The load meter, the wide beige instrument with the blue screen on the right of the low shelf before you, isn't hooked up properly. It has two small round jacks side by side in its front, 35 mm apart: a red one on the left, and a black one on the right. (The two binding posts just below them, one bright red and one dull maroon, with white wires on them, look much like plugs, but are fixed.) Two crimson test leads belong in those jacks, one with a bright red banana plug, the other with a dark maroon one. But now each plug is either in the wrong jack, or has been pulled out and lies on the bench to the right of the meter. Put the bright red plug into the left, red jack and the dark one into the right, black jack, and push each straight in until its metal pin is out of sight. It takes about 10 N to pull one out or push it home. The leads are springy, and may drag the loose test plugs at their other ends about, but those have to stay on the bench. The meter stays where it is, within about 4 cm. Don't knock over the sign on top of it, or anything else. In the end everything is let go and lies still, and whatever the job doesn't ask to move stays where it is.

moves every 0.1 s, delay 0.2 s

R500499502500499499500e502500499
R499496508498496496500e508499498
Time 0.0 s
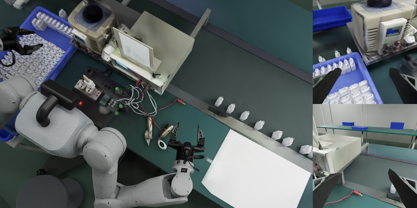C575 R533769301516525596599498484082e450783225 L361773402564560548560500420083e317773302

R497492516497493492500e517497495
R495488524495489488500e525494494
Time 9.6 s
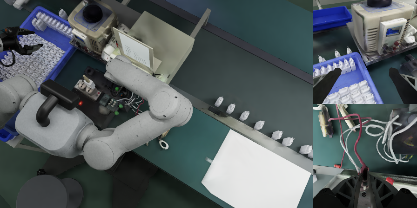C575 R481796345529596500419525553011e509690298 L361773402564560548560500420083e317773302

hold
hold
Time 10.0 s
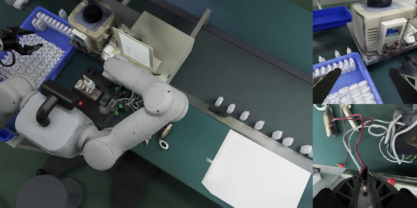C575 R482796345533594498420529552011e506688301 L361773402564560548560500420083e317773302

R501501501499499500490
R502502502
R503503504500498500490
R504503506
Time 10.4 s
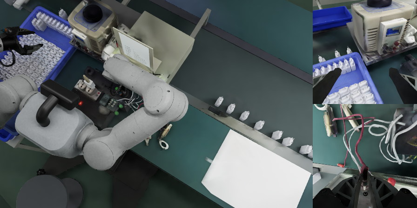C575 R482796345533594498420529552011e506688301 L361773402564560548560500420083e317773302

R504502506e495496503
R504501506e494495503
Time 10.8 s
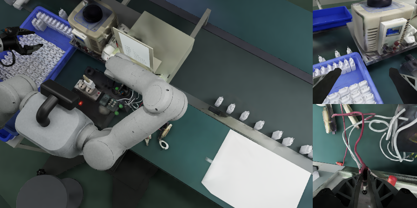C575 R484797347533594498419529550011e505688302 L361773402564560548560500420083e317773302

R504499506
R504498505
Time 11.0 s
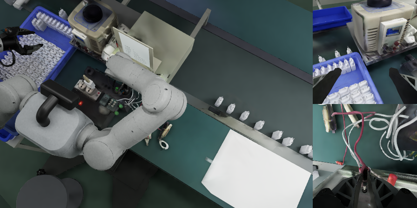C575 R484797348533595498419529550011e505687302 L361773402564560548560500420083e317773302

R504498506
R505498506
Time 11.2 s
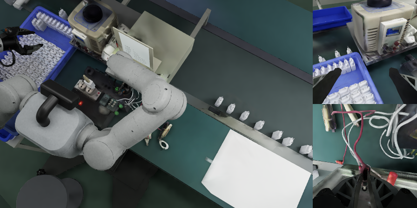C575 R484797349532595498419529550011e505687302 L361773402564560548560500420083e317773302

R505498507
R505498507
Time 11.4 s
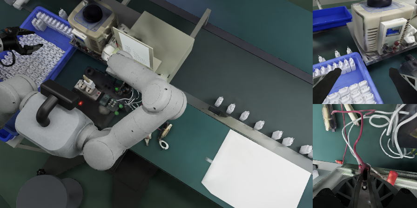C575 R485797349532595497418529550011e505687302 L361773402564560548560500420083e317773302

R505498507
R506498508
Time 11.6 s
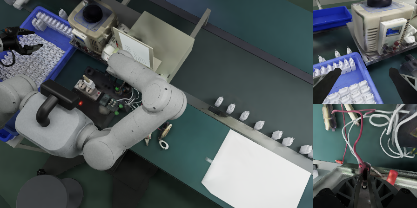C575 R485797349532595497418529550011e505688303 L361773402564560548560500420083e317773302

R506497508
R506497509e496496501
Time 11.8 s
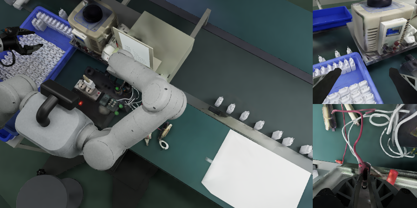C575 R485797350532595497418529550011e505688303 L361773402564560548560500420083e317773302

R505497507e496496501
R506497508
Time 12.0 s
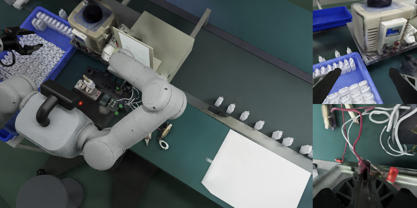C575 R486797351532595497418529550011e505688303 L361773402564560548560500420083e317773302

R506497509
R507497510502500498490
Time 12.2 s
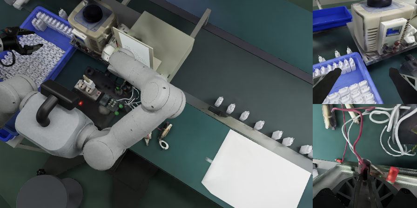C575 R486797351532595497418529550011e504687303 L361773402564560548560500420083e317773302

R508497511503500498490
R508496512503500498490
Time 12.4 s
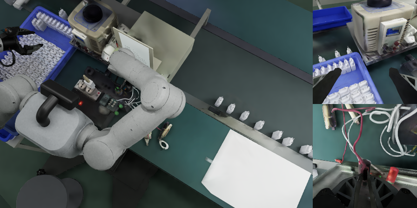C575 R486797351532595496418529549011e504687303 L361773402564560548560500420083e317773302

R500500500500500500490
hold
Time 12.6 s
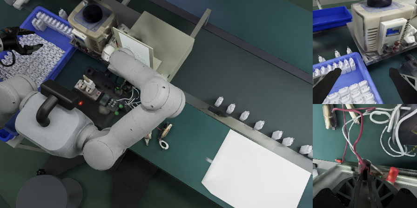C575 R486797351532595496418530549011e504687304 L361773402564560548560500420083e317773302

hold
hold
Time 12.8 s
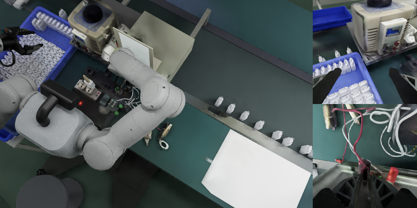C575 R486797351532595496418530549011e504687304 L361773402564560548560500420083e317773302

R501499502500500500515
R501499502500500500515
